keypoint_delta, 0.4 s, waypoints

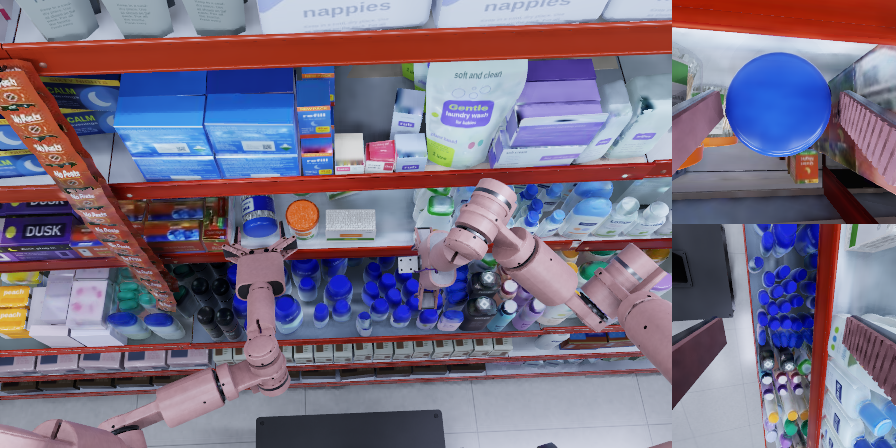R 149 1091 389, -8 97 22, -3 -22 97, 81. L -160 1153 509, -11 48 87, -99 1 -13, 80. Camera 1188, 0 91 41, 100 0 0

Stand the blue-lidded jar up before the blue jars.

R500500500500501496500499504 L495504504548506505468500494
